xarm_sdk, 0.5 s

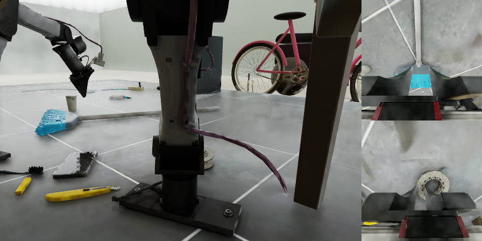R 196 -228 45, 50 22 -84, 37 -93 -2, 23. L 437 317 127, 35 -37 -86, -70 -72 3, 47. Camera -363 -467 263, 89 38 -24, 39 -92 0
right.set_servo_cartesian([195.9, -228.5, 44.8, -178.7, -33.1, 20.9])
right.set_gripper_position(224)
left.set_servo_cartesian([436.6, 317.2, 126.7, 178.3, -30.2, -43.4])
left.set_gripper_position(462)

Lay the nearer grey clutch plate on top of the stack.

right.set_servo_cartesian([195.9, -228.8, 27.0, -179.6, -33.3, 18.2])
right.set_gripper_position(164)
left.set_servo_cartesian([436.7, 317.2, 126.6, 178.3, -30.2, -43.3])
left.set_gripper_position(468)
